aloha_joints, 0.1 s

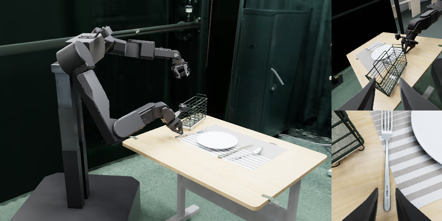R joints -30 11 60 -89 -28 -28 60, 450 28 30, 51 29 -81, 50 -87 0, 26. L joints 50 -64 -52 65 0 -65 61, 444 372 234, 25 -95 -21, -93 -18 -32, 36. Camera 560 -1767 802, -10 93 -34, 99 10 0
[0.877, -1.122, -0.905, 1.131, -0.005, -1.137, 1.073, 0.36, -0.518, 0.192, 1.046, -1.548, -0.493, -0.483, 1.045, 0.26]

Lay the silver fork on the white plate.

[0.877, -1.122, -0.905, 1.131, -0.005, -1.137, 1.073, 0.37, -0.514, 0.188, 1.046, -1.533, -0.499, -0.471, 1.025, 0.26]
